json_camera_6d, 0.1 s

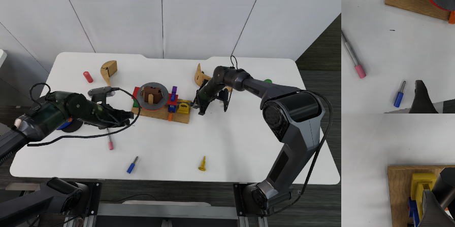R 115 -43 771, -31 38 87, -18 88 -45, 20. L -174 32 601, 27 24 93, 96 -13 -25, 41. Camera 765, 2 -44 -90
{"right": {"position": [0.115, -0.043, 0.771], "rotation": [0.933, 0.298, 0.203, -0.183, 0.877, -0.445], "gripper": 0.020}, "left": {"position": [-0.174, 0.032, 0.601], "rotation": [-0.064, -0.961, 0.269, 0.960, -0.133, -0.245], "gripper": 0.041}}

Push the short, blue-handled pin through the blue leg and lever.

{"right": {"position": [0.115, -0.043, 0.771], "rotation": [0.933, 0.297, 0.204, -0.182, 0.876, -0.446], "gripper": 0.000}, "left": {"position": [-0.167, 0.064, 0.616], "rotation": [0.061, -0.947, 0.317, 0.977, -0.008, -0.213], "gripper": 0.040}}
